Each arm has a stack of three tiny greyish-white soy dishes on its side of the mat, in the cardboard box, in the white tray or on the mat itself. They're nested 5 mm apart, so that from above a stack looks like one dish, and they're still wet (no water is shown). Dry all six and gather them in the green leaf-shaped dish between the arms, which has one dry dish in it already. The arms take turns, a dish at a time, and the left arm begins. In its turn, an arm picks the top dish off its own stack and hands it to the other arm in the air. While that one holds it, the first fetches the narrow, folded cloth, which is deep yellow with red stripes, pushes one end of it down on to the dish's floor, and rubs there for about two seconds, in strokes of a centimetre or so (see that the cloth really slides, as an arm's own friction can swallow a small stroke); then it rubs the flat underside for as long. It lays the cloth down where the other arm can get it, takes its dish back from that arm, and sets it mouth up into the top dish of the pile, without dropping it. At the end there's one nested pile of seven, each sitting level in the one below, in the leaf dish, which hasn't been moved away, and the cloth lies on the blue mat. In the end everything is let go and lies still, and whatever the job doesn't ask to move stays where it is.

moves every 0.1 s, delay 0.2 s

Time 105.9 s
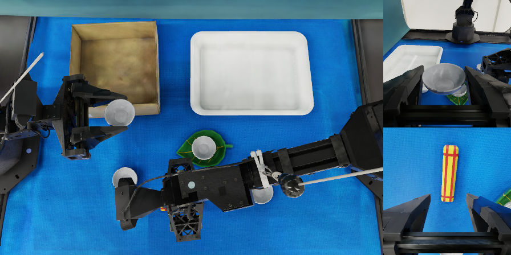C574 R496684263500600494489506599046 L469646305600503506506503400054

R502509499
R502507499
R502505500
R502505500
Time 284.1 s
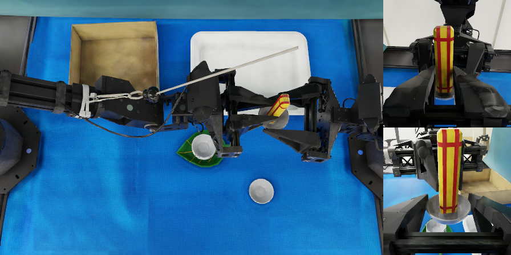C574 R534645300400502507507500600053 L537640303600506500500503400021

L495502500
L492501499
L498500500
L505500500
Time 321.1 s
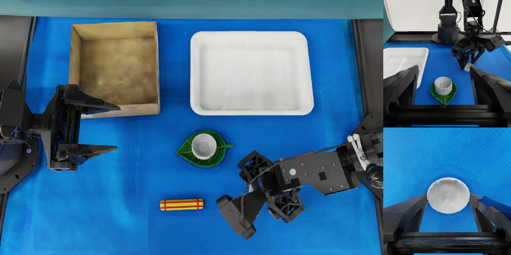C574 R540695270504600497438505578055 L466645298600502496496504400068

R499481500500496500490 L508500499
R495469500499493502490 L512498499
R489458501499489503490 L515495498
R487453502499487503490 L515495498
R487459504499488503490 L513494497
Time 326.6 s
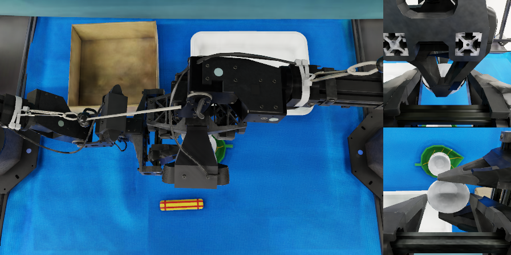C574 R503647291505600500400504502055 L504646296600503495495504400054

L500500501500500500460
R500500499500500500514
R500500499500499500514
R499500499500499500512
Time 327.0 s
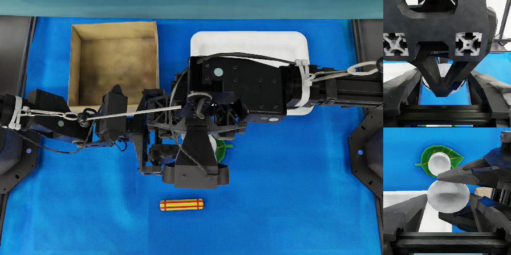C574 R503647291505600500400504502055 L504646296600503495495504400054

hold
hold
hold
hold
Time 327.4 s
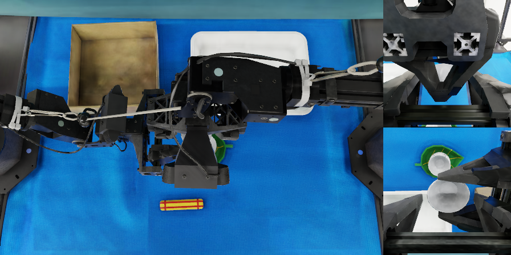C574 R503647291505600500400504502068 L504646296600503494494504400054

R500495500 L499501501
R499491500 L498500502
R500485500500503500500 L489501504
R500481499500506500500 L480501506499498500490
R500489494500511500500 L468503509
R500498490500514500500 L461503510499497501490
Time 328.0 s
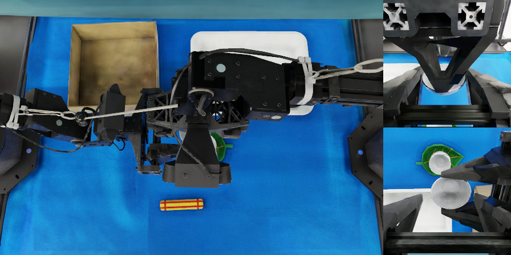C574 R503643291504600500400504503068 L503646296600502495495504400054

R499502489500513500500 L465503511500497501490
R499507484500513499500 L464504510500497501490
R499511479500515499500 L461506511500497501490
R500513478500514499500 L462506511500497501490
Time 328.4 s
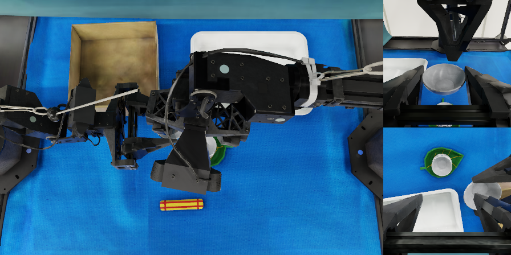C574 R503641289504600500402504520068 L491645299600502498498503400054

R500518474500515499500 L461507511500496502490
R500519472500518499500 L459508510501496502490
R500515478500514499500 L469509507501497502490
R500517476500515498478 L477510506501497503490
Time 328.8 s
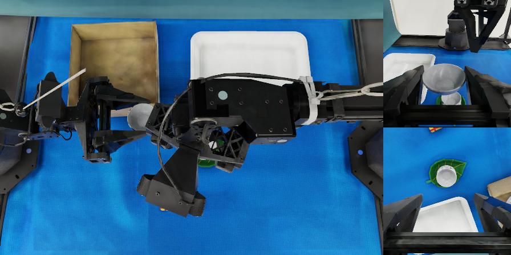C574 R502644281504600499408504539068 L478644303600500502502503400054

R500520474500519498478 L481510505501498503490
R499528473500522498487 L487511504501499503490
R499532474500521498500 L494510503500499503490
R497538482500522498500 L498510500500500503490
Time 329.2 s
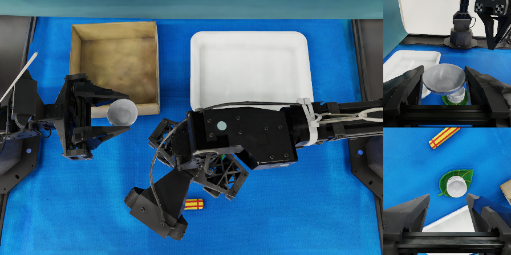C574 R502647273503600497419504559047 L470644305600500505505503400054

R497541489500522498500 L498510500500500503490
R496544492500522498500 L498510499500500504490
R496545493500523498500 L498510499500500503490
R496545493500523498500 L499508499
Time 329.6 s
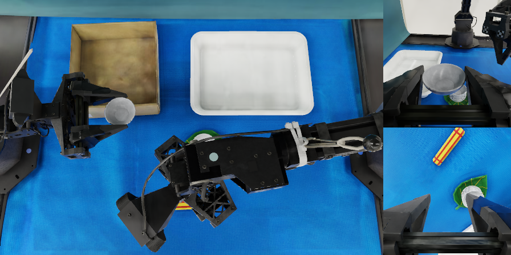C574 R501656268502600496435504576046 L469644305600500505505504400054

R497544492500522499500 L500506499
R498543493500521498500 L500502500
R498539493501519498500
R499532495501515498500
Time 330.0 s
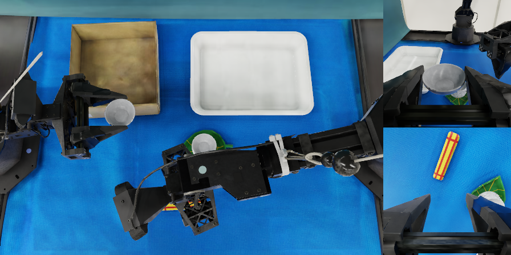C574 R499669266501600495460505592046 L469646305600502505505503400054

R500527496501512499500
R500524497500510499500
R501522497500508499500
R501520498500507498500
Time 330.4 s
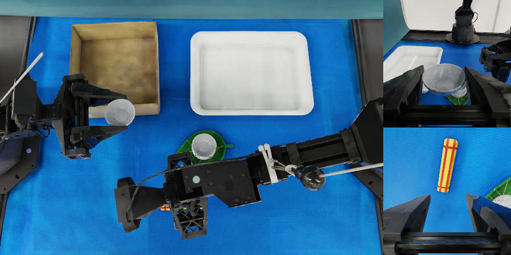C574 R497679264500600495481505598046 L469646305600502505505503400054

R502518498501507498500
R502515498501505498500
R502514498501504499500
R502515498501505499500
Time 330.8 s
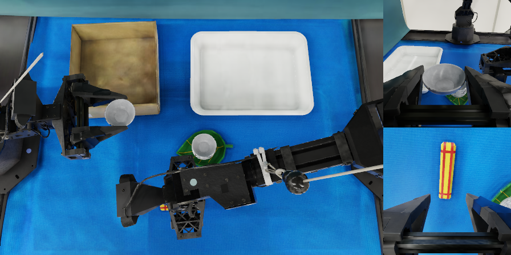C574 R497683264500600494490506599046 L469646305600502505505504400054

R502516498500505498500
R502512499500503498500
R502510500
R501507500
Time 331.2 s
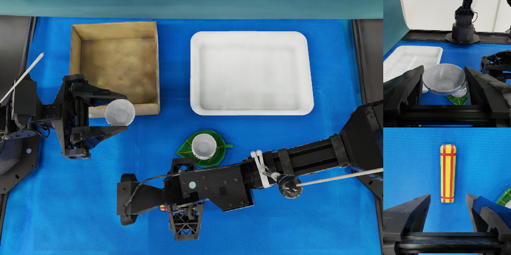C574 R496685263500600494495506600046 L469646305600502505505504400054

R501506500
R502507500
R501506500
R501505500
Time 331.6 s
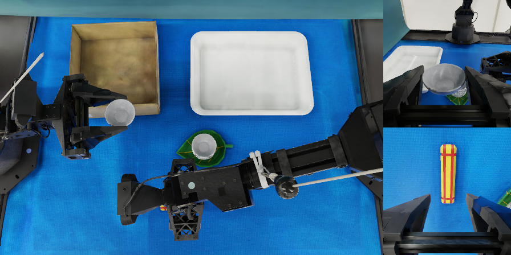C574 R497687263501600494495506600046 L469646305600502505505504400054

R501503500
R501502500
hold
hold
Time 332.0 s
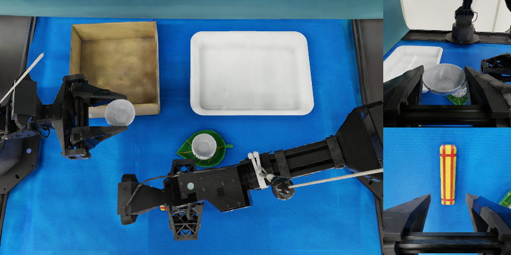C574 R497688263501600494496506600046 L469646305600502505505504400054

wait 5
R500505500
R500509500
R499513500
R500514499
R499512500
R499510500
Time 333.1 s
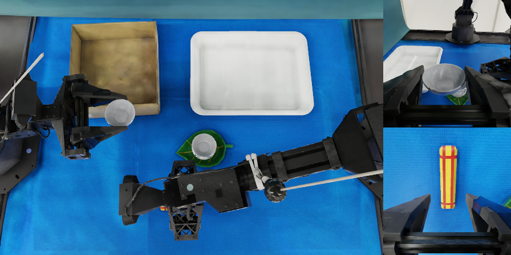C574 R497691263502600495496506600046 L469646305600502505505504400054

R500509500
R499505500
R499505500
R499506500
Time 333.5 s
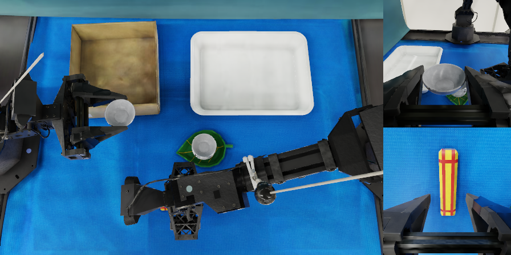C574 R497695263502600495496505600046 L469646305600502505505504400054

R499507500
R499505500
hold
hold
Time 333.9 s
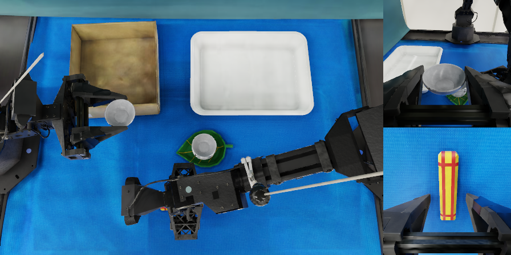C574 R497697263502600495496505600046 L469646305600502505505504400054

hold
hold
R500499500500499501460
R501500500500500500460
R499498500500500501468
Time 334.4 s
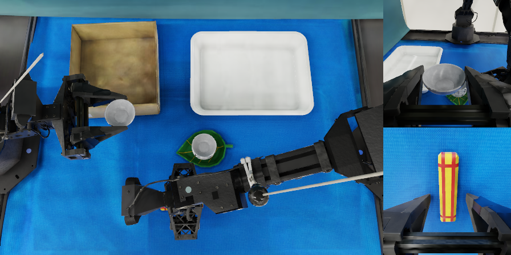C574 R497698263502600495496505600039 L469646305600502505505504400054

R499498500500500501481
R499498500500500500481
R500498500500500500481
R500493500500500501490
R499488499
R498475501499500507490
R497463502498501512490
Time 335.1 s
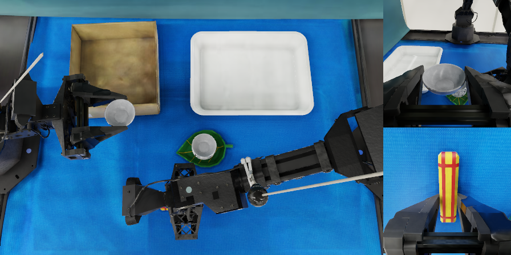C574 R497698263502600495496505600020 L469646305600502505505504400054

R494453504496501518490
R493450507496502521490
R493450509496502523490
R493450512496503524490
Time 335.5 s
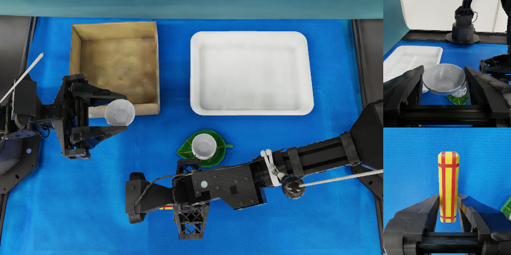C574 R496687263488599492495508600020 L469646305600502505505504400054

R493450514496503524490
R492450515496503523490
R491452516496503523490
R490455520497503524490
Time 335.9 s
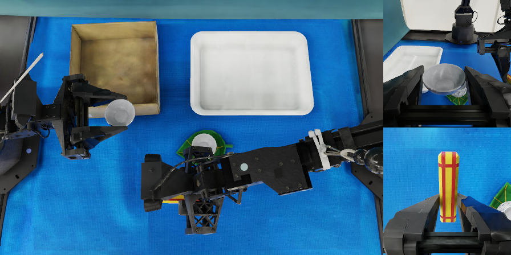C574 R495669265461591487495512599020 L469646305600502505505504400054

R488460526498503524490
R486463531499504524490
R484465535501505524490
R483465537502505524490
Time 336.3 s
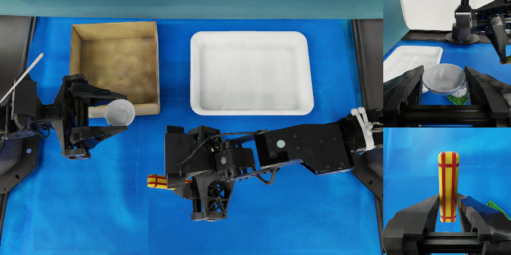C574 R492654271437576485493513599020 L469646305600502505505504400054

R483466536503505523490
R483466537503505523490
R482469537504505523490
R481471536504506524490
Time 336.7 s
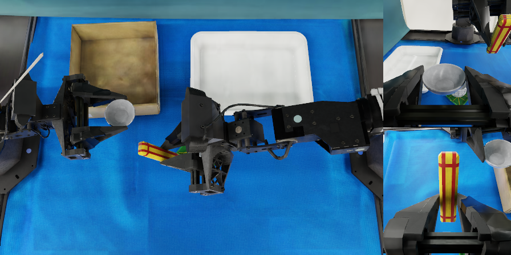C574 R486641282418556490494510599020 L469646305600502505505504400054

R476481533503506523490
R473489529502505521490
R477501521503502514490
R479505517503502511490
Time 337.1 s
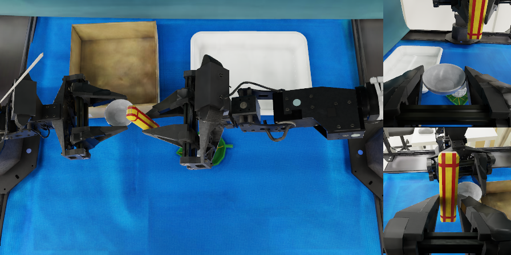C574 R480630292405530497499505600020 L469646305600502505505504400054

R479505514502502510490
R480504513501502509490
R482501513501502508490
R485499513501502507490
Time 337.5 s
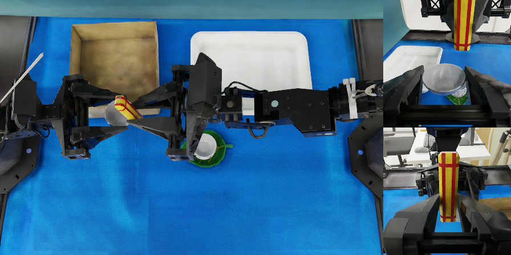C574 R474632296402517499499502600020 L469646305600502505505504400054

R487499511501502506490
R488499510501502505490
R488499510500502505490
R488500510500502505490
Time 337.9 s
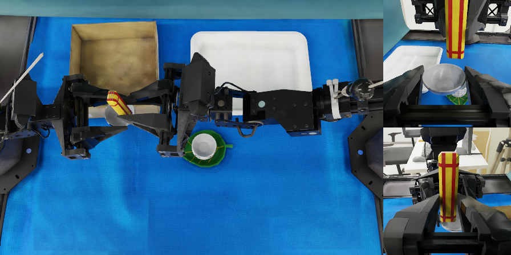C574 R470632298401511500500501600020 L469646305600502505505504400054

R489499511500502505490
R492499510501502504490
R494497509501502503490
R496499507
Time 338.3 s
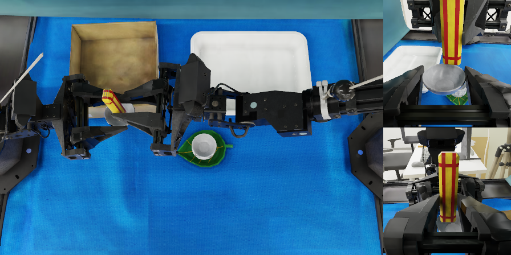C574 R468632299400506501501501600020 L469646305600502505505504400054

R496499507
R496499506
R496499506
R497499506
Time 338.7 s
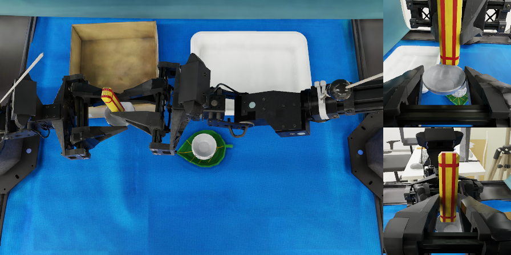C574 R467632299400505502502500600020 L469646305600502505505504400054

R498499504
R499499502
hold
hold
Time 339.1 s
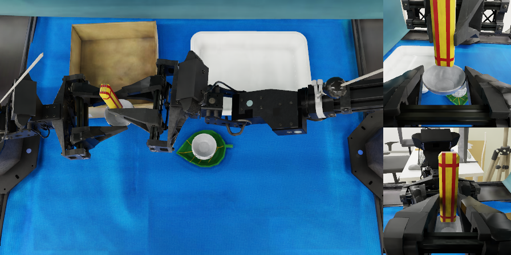C574 R466632301400504503503500600020 L469646305600502505505504400054

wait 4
R500504500
R500508499
R501513500
R502515500
R502517499
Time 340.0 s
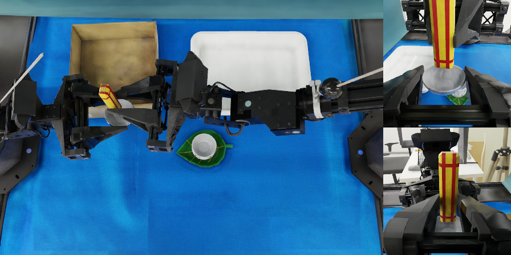C574 R466632301400503503503500600020 L469646305600502505505504400054

R503518500
R503516500
R503515499
R503516500
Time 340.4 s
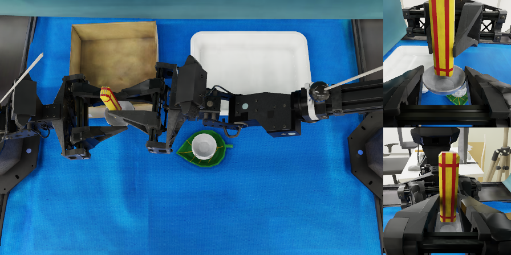C574 R466635301400502503503500600020 L469646305600502505505504400054

R503515499
R503514499
R503510500
R503509500
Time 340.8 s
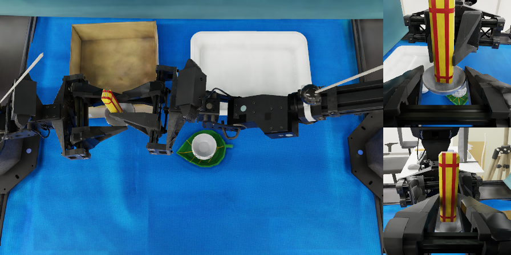C574 R466638301400502503503500600020 L469646305600502505505504400054

R503508500
R503508500
R503508499
R503506500
R502504500
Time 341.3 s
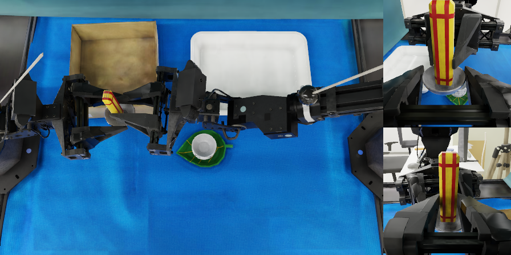C574 R466639301400503503503500600020 L469646305600502505505504400054

R502503500
hold
R501502500
hold
R504501500
R507500500
R502499500
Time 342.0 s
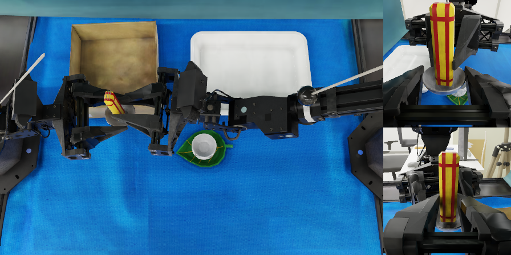C574 R466640301400503503503500600020 L469647305600503505505504400054

R495500501
R491501501
R488501501
R494500501
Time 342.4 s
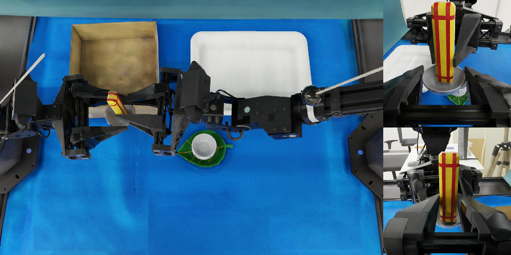C574 R467640301400504503503500600020 L469647305600503505505504400054

R500501499
R505500500
R508500500
R503500500
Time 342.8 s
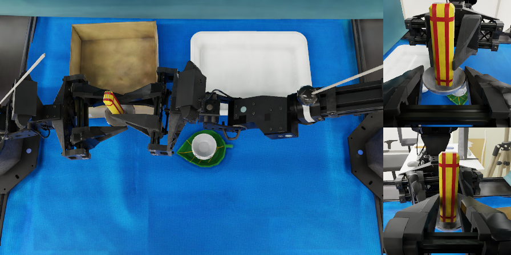C574 R466640301400504503503500600020 L469647305600503505505504400054

R496499500
R492501501
R489500501
R493500501
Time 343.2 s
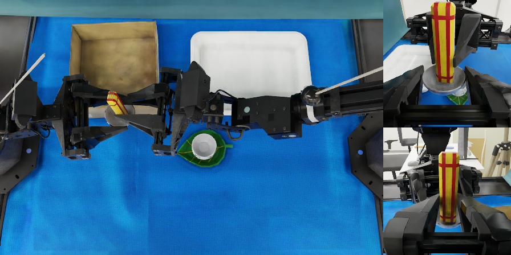C574 R467640301400504503503500600020 L469647305600503505505504400054

R500500500
R504501500
R507501500
R502500500
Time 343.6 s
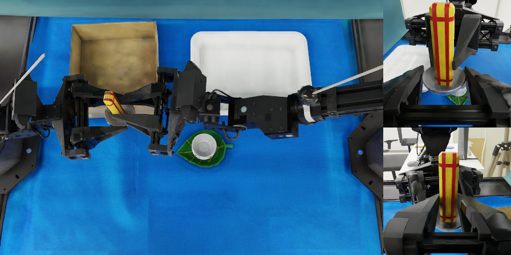C574 R466640301400504503503500600020 L469647305600503505505504400054

R496500501
R492501501
R489501501
R494501501
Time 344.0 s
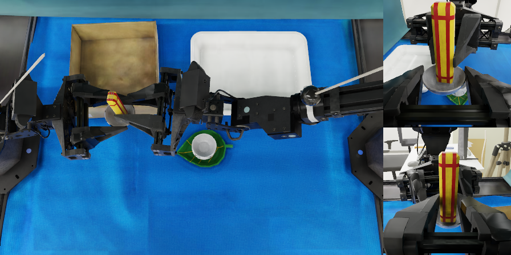C574 R467640301400504503503500600020 L469647305600503505505504400054

R500500501
R505501500
R508501499
R506486499
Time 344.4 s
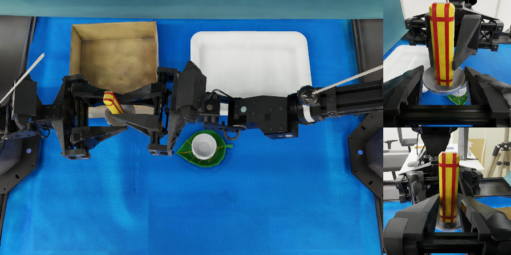C574 R466640301400504503503500600020 L469647305600503505505504400054

R504472501
R506462500 L500501500517500502490
R508455501 L500503500535500504490
R508457501500500504490 L500504500551499506490
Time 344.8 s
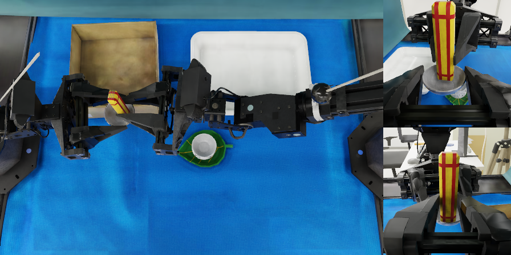C574 R469638301400507503503500600020 L469645305600501505505507400054

R507464500499500504490 L500504500558499506490
R505475501499500503490 L500504499560500507490
R503480500500500503490 L500506498560500507490
R501484500500500503490 L500506499560500507490
